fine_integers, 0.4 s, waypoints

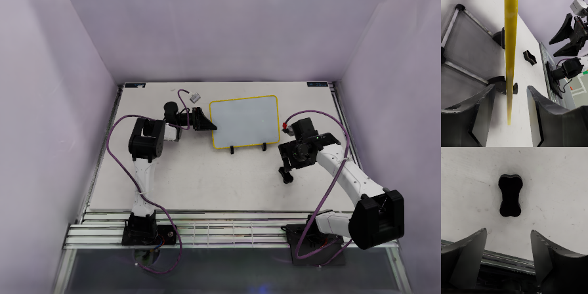R 231 -239 108, 34 10 -94, 27 -96 0, 56. L 442 65 85, 4 -100 0, -61 -2 79, 40. Camera -185 23 952, 51 1 -86, 0 -100 -2
23067,-23880,10773,-30138,-4216,-5430,5616,44171,6491,8476,15172,-4853,5506,3988

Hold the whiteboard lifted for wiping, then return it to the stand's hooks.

23067,-23880,10773,-30138,-4216,-5430,5610,43533,11511,8667,15430,-4043,6402,4018
